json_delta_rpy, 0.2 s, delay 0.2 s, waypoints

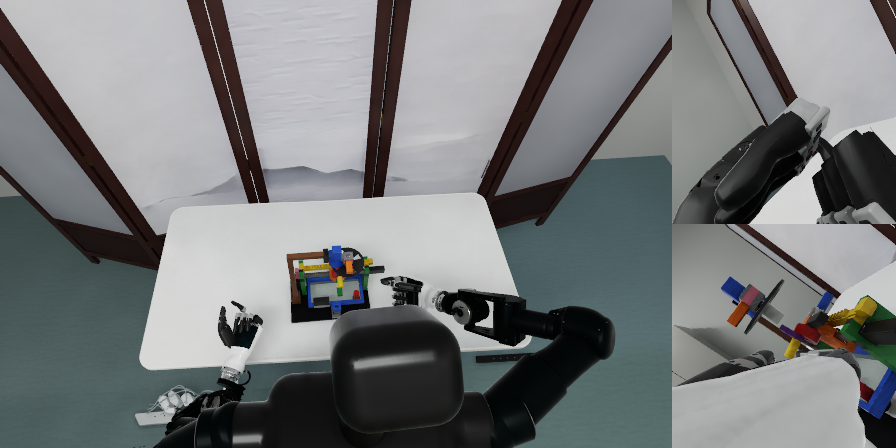R 394 -100 181, 35 93 11, 56 -11 -82, 20, tips -18 142 184, -14 179 189, -25 143 149, -46 148 144, -68 151 138. L 345 326 166, 75 56 34, 66 -60 -46, 25, tips 45 118 189, 45 183 194, 49 130 149, 69 134 140, 89 138 129. Camera -104 41 1182, 57 -2 -82, -4 -100 -1

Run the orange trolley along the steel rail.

{"right": {"position": {"x": 11.6, "y": 4.0, "z": 7.1}, "rotation": {"roll": -20.8, "pitch": -16.2, "yaw": 17.2}, "grip": 0.29, "thumb": {"thumb_x": 0.1, "thumb_y": 1.2, "thumb_z": -0.6}, "index": {"index_x": 0.0, "index_y": -0.4, "index_z": 0.0}}, "left": {"position": {"x": 0.6, "y": 0.6, "z": 0.4}, "rotation": {"roll": -0.1, "pitch": 0.0, "yaw": -0.1}, "grip": 0.32, "thumb": {"thumb_x": 0.1, "thumb_y": 0.9, "thumb_z": -0.1}, "index": {"index_x": 0.1, "index_y": -0.9, "index_z": 0.1}, "middle": {"middle_x": -0.1, "middle_y": 0.0, "middle_z": -0.1}}}
